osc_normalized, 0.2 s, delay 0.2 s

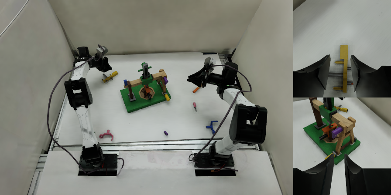R 378 -195 236, 39 92 -7, 92 -39 0, 18. L 606 301 100, 57 -65 -50, -72 -69 7, 38. Camera -191 23 964, 53 2 -85, -1 -100 -3

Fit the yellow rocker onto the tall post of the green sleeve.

[0.000, 0.000, 0.000, 0.000, 0.000, 0.000, 0.59, -0.003, 0.000, -0.040, -0.007, 0.010, 0.005, 0.13]
